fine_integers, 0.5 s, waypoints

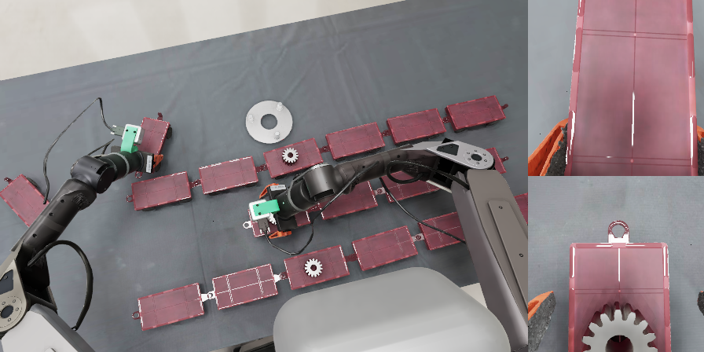R 360 29 66, 1 49 -87, 100 -2 1, 98. L 607 309 55, 46 -26 -85, -46 -89 2, 75. Camera 214 82 923, 28 -8 -96, -26 -97 0
36011,2853,6556,-19522,-19231,-5190,9802,60715,30862,5535,28024,-6743,7887,7473

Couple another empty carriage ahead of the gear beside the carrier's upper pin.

35621,2883,3828,-19445,-19065,-5075,7965,50167,28654,12180,24227,-12997,7485,6111
